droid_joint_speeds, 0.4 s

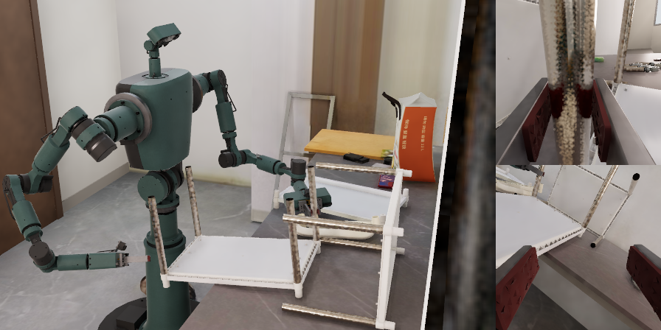R joints 48 -96 118 99 126 -62 26, 164 -416 109, 92 40 2, 34 -81 48, 56. L joints -108 -104 113 -68 -88 37 99, 570 -17 151, 45 -89 4, -89 -45 -11, 21. Camera 942 -1676 929, -32 88 -34, 94 34 0

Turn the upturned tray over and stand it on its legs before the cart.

[0.62, 0.32, 0.06, 0.02, -0.44, -0.05, -0.95, 0.36, 0.00, 0.00, 0.00, 0.00, 0.00, 0.00, 0.00, 1.00]
